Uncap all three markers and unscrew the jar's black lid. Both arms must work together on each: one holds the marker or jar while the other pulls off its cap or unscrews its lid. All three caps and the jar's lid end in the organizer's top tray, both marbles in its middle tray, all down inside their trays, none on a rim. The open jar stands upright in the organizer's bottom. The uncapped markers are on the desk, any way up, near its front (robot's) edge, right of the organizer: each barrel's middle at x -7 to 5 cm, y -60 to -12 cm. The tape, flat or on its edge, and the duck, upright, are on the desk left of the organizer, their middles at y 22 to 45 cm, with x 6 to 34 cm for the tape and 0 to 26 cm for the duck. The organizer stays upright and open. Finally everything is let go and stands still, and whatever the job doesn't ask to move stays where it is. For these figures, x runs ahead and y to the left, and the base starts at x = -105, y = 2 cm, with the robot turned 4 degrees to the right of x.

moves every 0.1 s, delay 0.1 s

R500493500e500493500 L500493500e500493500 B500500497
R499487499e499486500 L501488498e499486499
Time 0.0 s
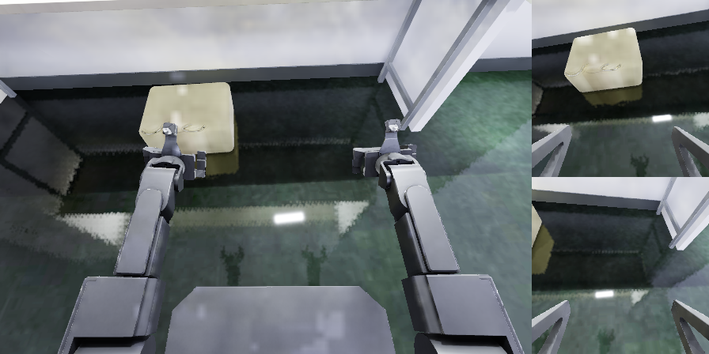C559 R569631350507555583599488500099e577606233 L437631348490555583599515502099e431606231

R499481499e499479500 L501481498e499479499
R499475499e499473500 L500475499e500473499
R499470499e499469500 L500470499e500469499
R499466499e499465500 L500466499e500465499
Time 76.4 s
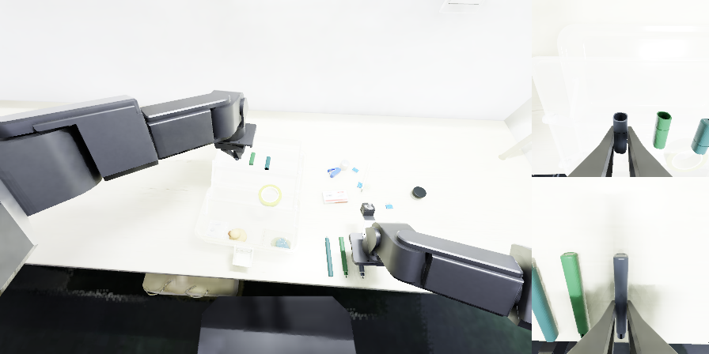C559 R558659285500600502600500497011e616578256 L478630345500600500599500485012e424555301

R500493500500500500516 L500492501500500500514
R500481504 L500484503
R502467510501500501500 L504473502
R506458516 L508463501503503499500
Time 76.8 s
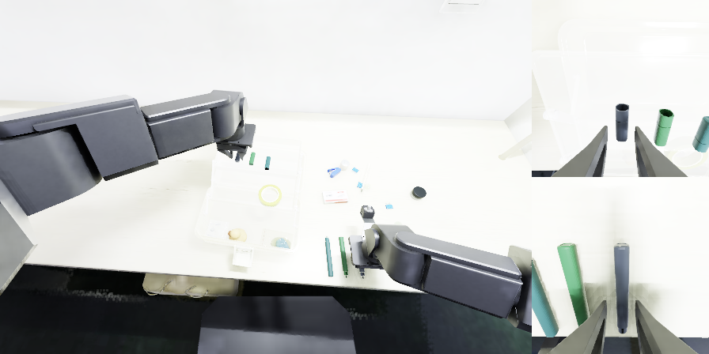C559 R557657282500600498600500495027e616578256 L478629344499600498599500486026e424554301

R523464531505503500505 L518469489506506498516
R533475535505506500505 L521482475507507498516e494492501
R548486538503510499509 L528494456507510497528e497503497
R560490546503512498507 L534497445507512497520
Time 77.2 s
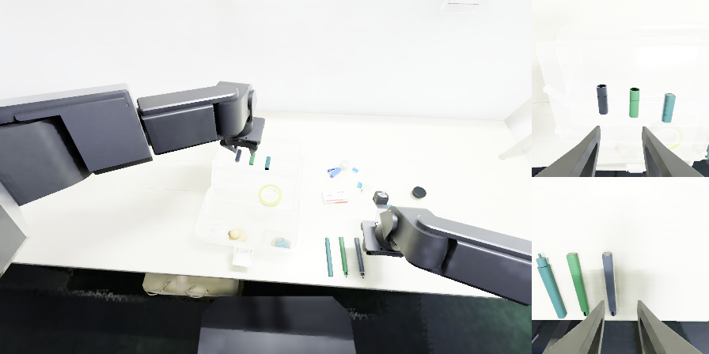C559 R563649289497600499600502491032e621571257 L485621340501600507598501482044e423551302

R563491547503512496509 L534499445506512496524
R558491543503511496506 L532502448504511497515
R539492531502508498505e508490497 L524498465503508497513
R529491523502506498500e505494497 L522495475502507497506
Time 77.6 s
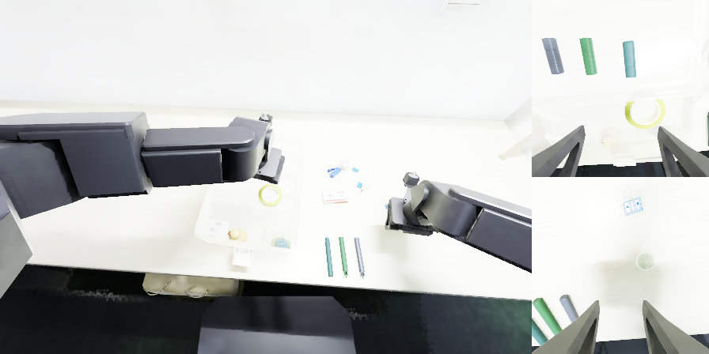C559 R581648301499600499598501478042e627565255 L494622323503599515596501472072e425556301

R516492515503503498500 L511496488502504498500
R509496505 L507497492500503499500
R505495503 L504497495
R505495503 L505496496
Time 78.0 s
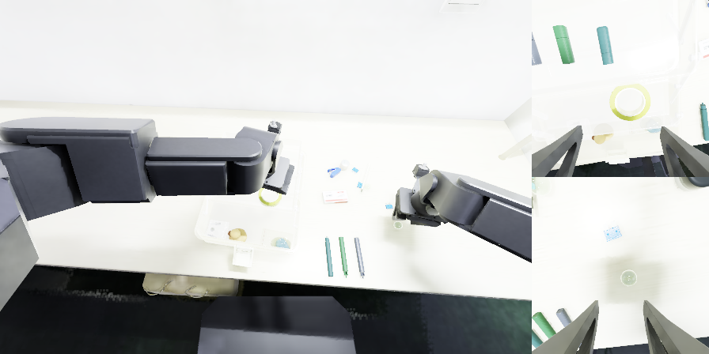C559 R586647306499600501597501475043e627565255 L497622319504599516595501469076e427557301

R505495503 L505496497
R505495504 L505496497
R505495503 L504496497
R504495503 L502497499
R502496502 L501498500
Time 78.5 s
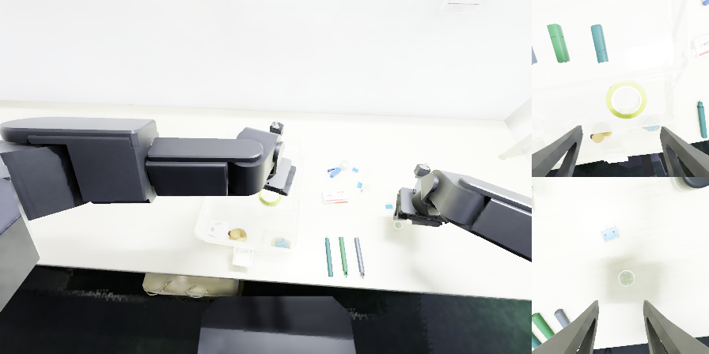C559 R587647306500600501597500474043e627564254 L498622318505599516595500468076e427557301

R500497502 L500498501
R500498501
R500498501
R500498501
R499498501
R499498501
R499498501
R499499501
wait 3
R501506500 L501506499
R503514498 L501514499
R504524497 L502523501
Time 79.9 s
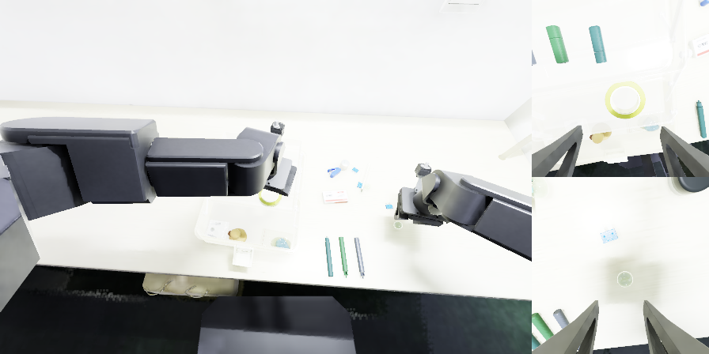C559 R587647306500600502597500476043e627564254 L498622318506598517594500467076e427558300

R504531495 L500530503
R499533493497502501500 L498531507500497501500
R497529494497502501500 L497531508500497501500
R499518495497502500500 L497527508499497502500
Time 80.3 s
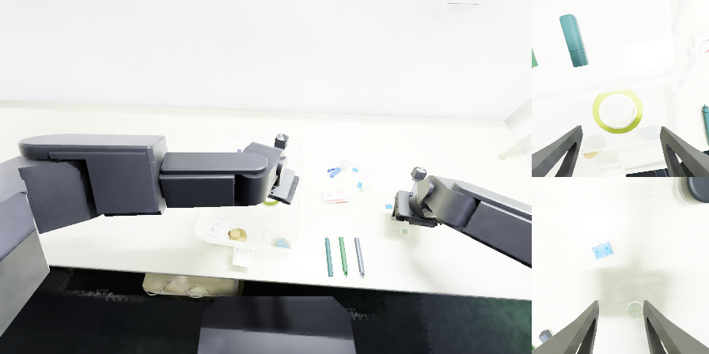C559 R589655308501600504597500476043e625567255 L500632318507598517594499465076e429563298

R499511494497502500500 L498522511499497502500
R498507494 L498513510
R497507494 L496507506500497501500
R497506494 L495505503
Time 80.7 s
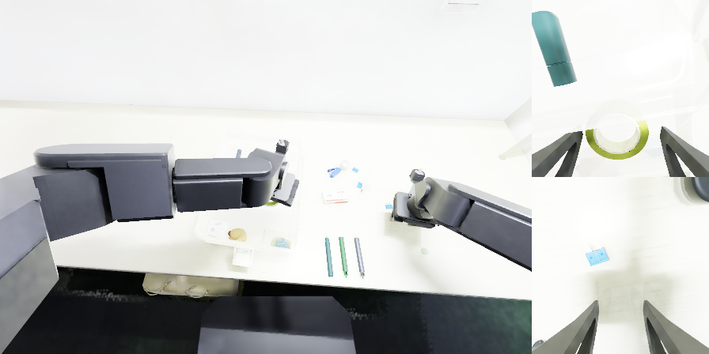C559 R589657308501600503597500475043e624568255 L501638320506598517594500465076e431566297

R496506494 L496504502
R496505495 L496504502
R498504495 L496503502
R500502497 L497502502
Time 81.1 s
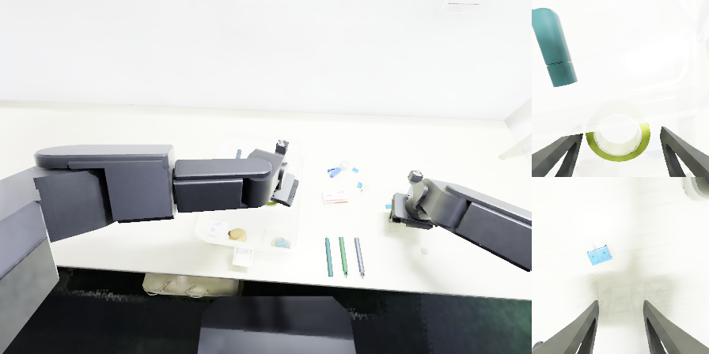C559 R588658308501600502597500475043e624569255 L501638320506598517594500466076e431567297

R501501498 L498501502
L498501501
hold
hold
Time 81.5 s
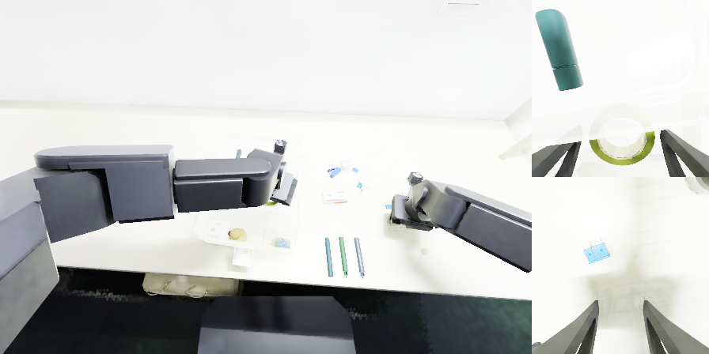C559 R589658307501600502597500474043e624569255 L500639321505598517594501467076e431567297

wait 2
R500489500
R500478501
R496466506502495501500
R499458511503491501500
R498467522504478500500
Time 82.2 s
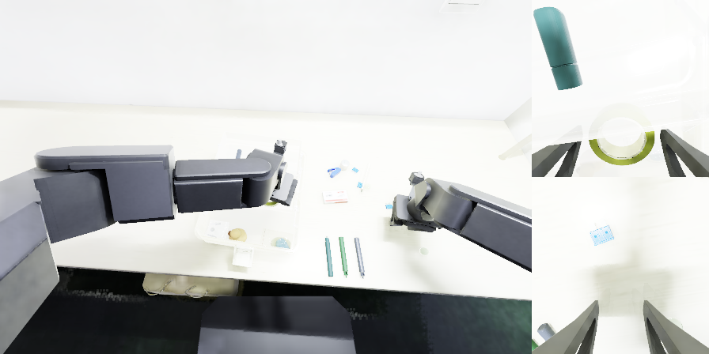C559 R587653305499600498597500476043e625567255 L500639321505598517594501467076e431567296

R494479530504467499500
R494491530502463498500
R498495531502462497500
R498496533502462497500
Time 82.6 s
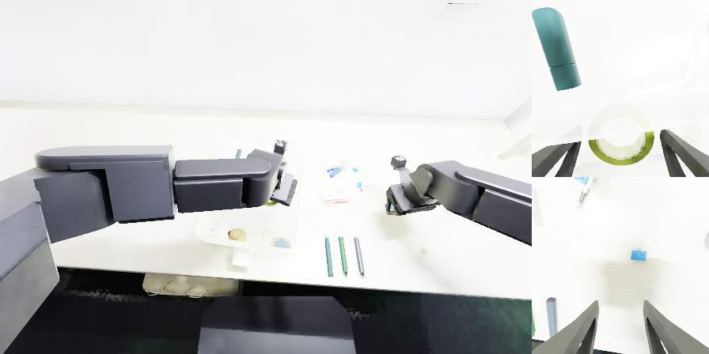C559 R583647313498600500597502524043e626560262 L500639321505598517594501467076e431567296

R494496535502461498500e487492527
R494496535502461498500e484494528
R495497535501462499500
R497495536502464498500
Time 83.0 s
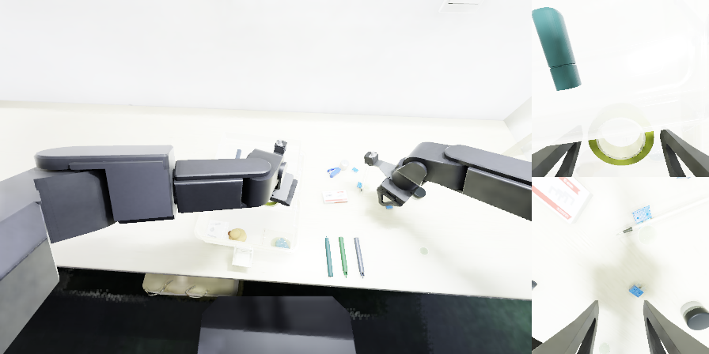C559 R578647322498600499566502575043e622557272 L500639321505598517594501467076e431567296

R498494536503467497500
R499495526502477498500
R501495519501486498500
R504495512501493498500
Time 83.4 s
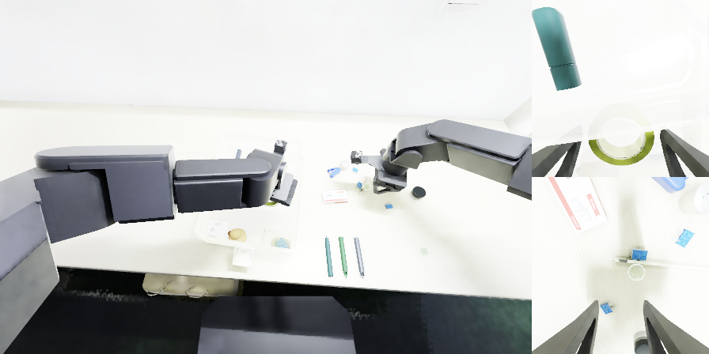C559 R575647331498600499529501596043e615554283 L500639321505598517594501467076e431567296

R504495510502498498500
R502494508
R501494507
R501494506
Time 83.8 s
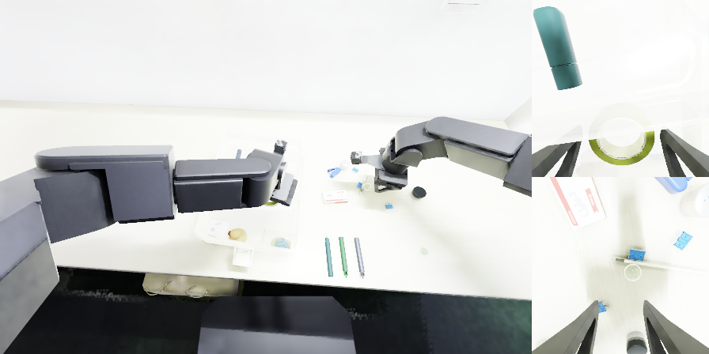C559 R576648332499600499526501597043e614553284 L500639321505598517594501467076e431567296

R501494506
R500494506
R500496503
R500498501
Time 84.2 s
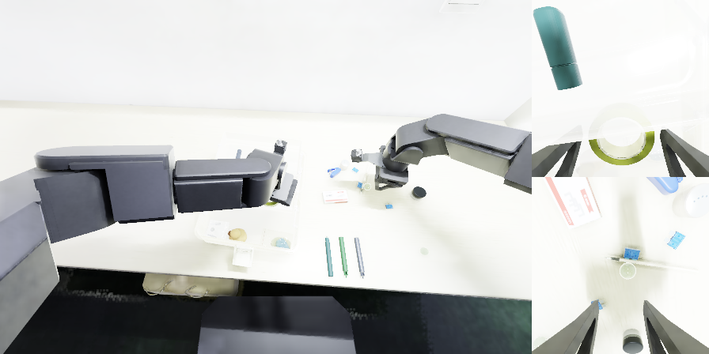C559 R577646333500600501526500597043e613552285 L500639321505598517594501467076e431567296

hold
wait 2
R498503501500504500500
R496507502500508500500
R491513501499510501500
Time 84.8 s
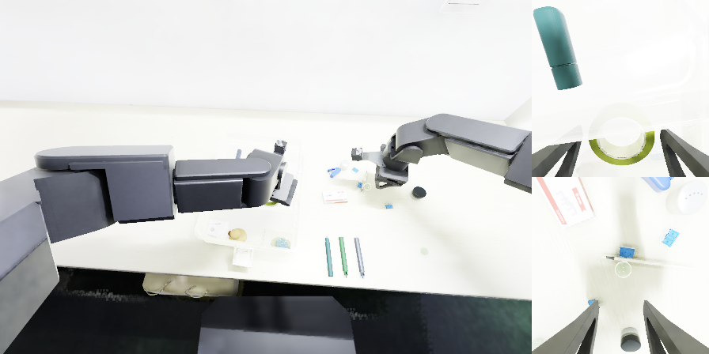C559 R577646335501600502529498596043e613553285 L500639321505598517594501467076e431567296

R489518502499511502500
R493526496497508502500
R499529493497504501500
R503526496498503499500
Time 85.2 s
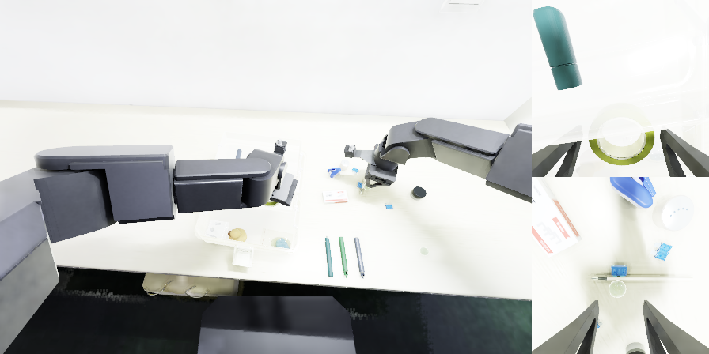C559 R573651338499600503538497592043e609556286 L500639321505598517594501467076e431567296

R503523496498502499500
R502517494
R503511492
R503508491
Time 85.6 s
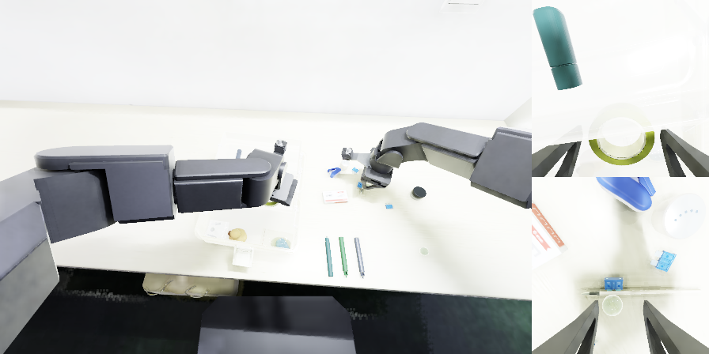C559 R573656339499600503540497592043e605559288 L500639321505598517594501467076e431567296

R503508492
R502508492
R502506494
R499502497
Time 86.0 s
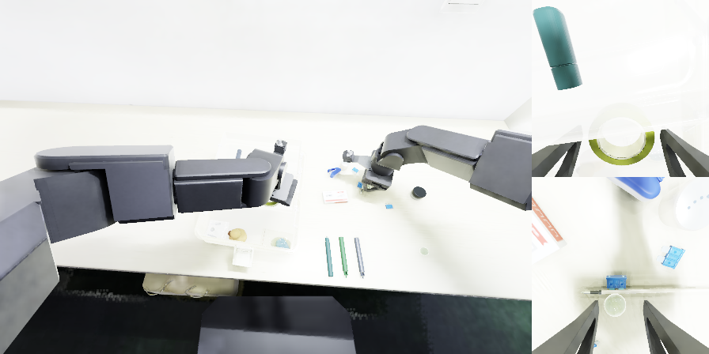C559 R574658337500600502541498591043e605559287 L500639321505598517594501467076e431567296

hold
hold
hold
hold
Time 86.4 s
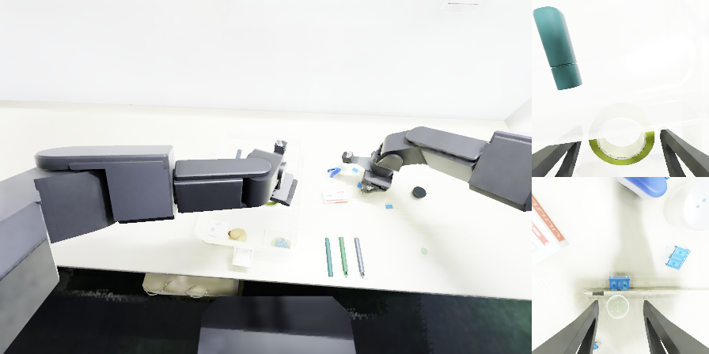C559 R574658337500600502540499591043e605560287 L500639321505598517594501467076e431567296

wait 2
R500500500500500500466 L500499500500500500471
R500500500500500500466 L500499500500500500471
R500500500500500500478 L500499500500500500483
R501500500500500500490 L500499500500500500488
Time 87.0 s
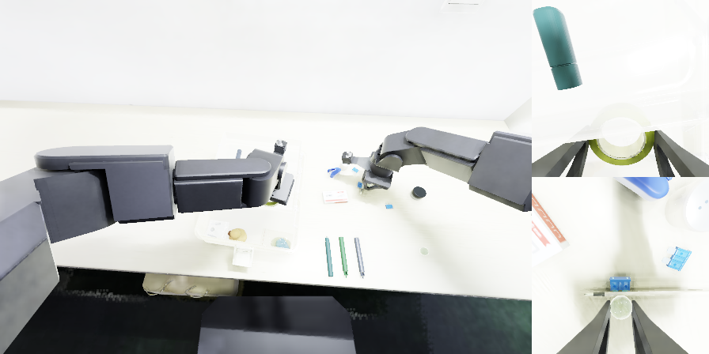C559 R574658337499600501540499591020e605560287 L500639321505598517594501467060e431567296

R501489502500500500490 L501494501500500500488
R501478504500500500490 L502489502500500500488
R494462504 L502482502
R492450505502499501490 L503475502
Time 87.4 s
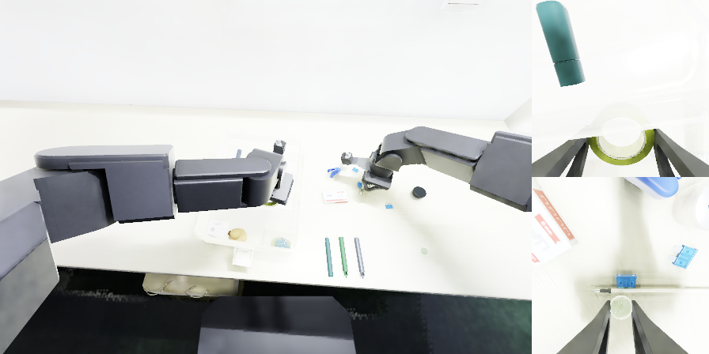C559 R573656335501600498540501592020e606559287 L499638320504599516595501468060e431566297

R474446497505496501490 L505470498
R456449485506495502490 L504469493
R435455470504491504490 L492474491
R430459467503490504490 L480478493
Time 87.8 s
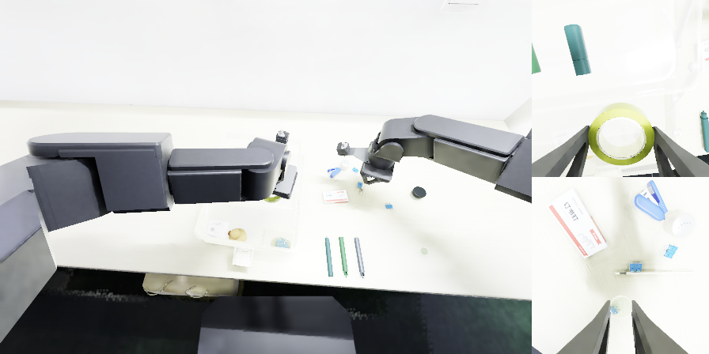C559 R565640332504600502539496592020e612555284 L501629319506599516595500468060e429562299

R426468468502490504490e486513505 L453487499
R420473474503489503490e472516514 L437492503
R412478482504488504490 L423495507
R414481486504488503490 L423495507e434483462
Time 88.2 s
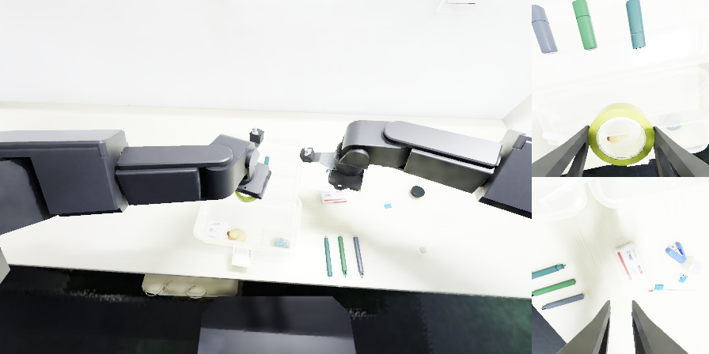C559 R539630322503600506530493595020e606559287 L482627319505599516594500466060e413557294

R427485491504490501490 L426500505e442486458
R434487494503491501490e450494529 L427509503
R456498499503494500490e461488525 L427523502
R475506507503496499490 L425531508500496502490
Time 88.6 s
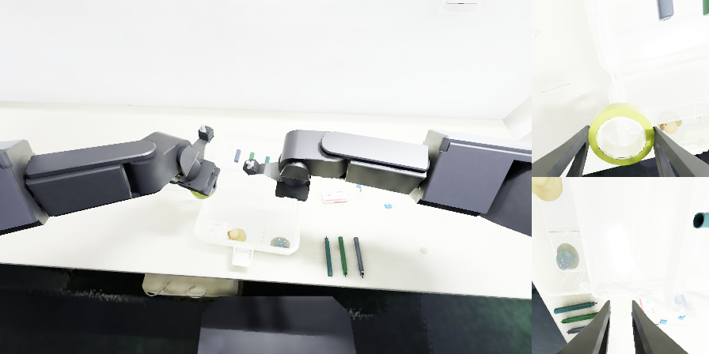C559 R510627315500600509517491598020e587564295 L456628322508598517593498464060e392551280

R495519510 L431539506499496503490
R504525509 L438542504499496503490
R505524506e492496505 L458537503499497503490e498512489
R503522501e492496505 L471533501498497503490e503515493
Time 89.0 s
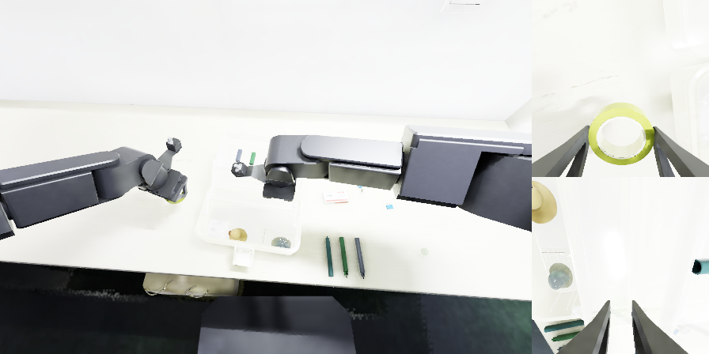C559 R513634318500599511515489598020e588564299 L441643323508598518594499466060e393551270

R503510502 L486532500
R502498508 L494531503
R504498507 L502527501
R504498506 L501524499
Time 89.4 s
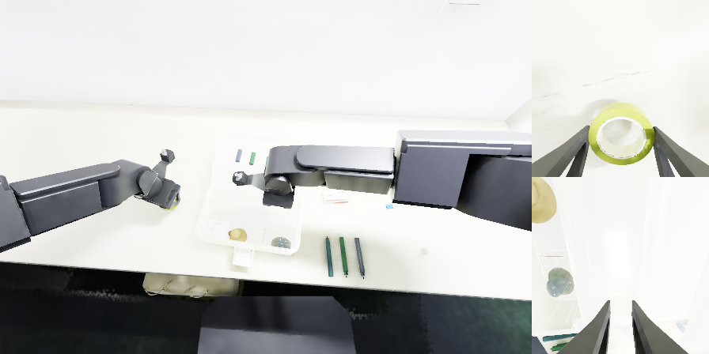C559 R512639317500600510514490598020e586564299 L435654323506598517595500468060e395556269

R503498505e498489506 L499514499
R502498503e498490506 L500506499
R502498502 L502502499
R499498500 L503501499
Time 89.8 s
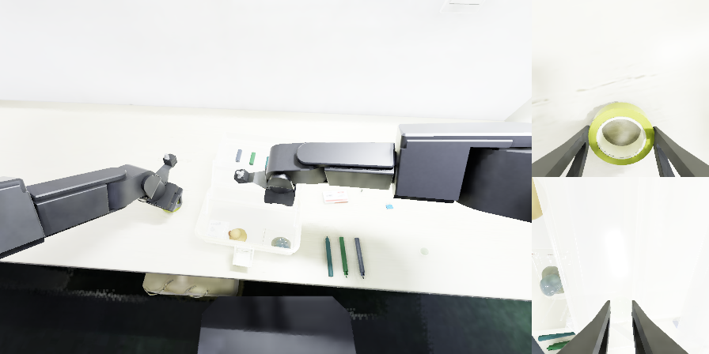C559 R513639318501599511515489598020e585562301 L434658324505598517595500469060e397559270

R499498499 L503501499
R499498499 L503501499
R499498499 L503501500
R499498500 L502501500
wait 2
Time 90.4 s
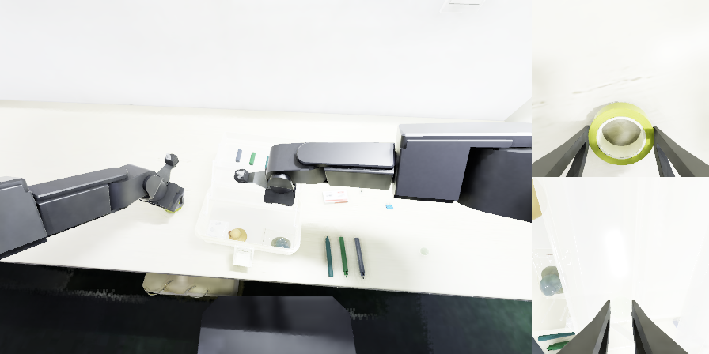C559 R513639318501599511515489598020e585562301 L435658324506598517595500469060e397559270

hold
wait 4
R500499500500500500514 L500499499500500500522
R500499500500500500513 L500499500500500500522
R499489500500500500510 L499491499500500500517
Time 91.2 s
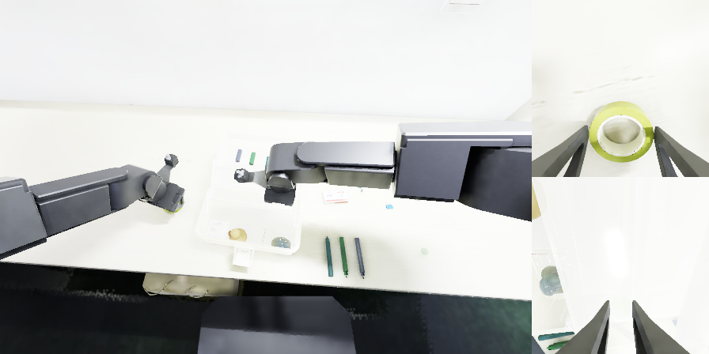C559 R514639318501599511515489598026e585561301 L435659324506598517595500469071e397559270

R498480500 L498482499
R498469500501498501500 L500465499
R501464501e508474510 L498452499
R520476496500494501500e522472506 L504451496
